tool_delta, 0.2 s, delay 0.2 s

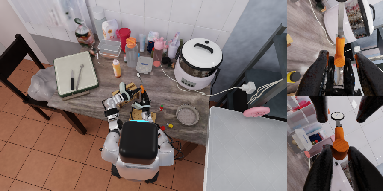R 19 1002 611, -12 -29 95, 45 -87 -21, 20. L -22 979 618, 74 24 63, 45 -87 -20, 38. Camera 1191, 2 86 51, 100 -2 0

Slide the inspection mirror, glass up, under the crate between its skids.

R500500500500500500480 L500500506500500500499
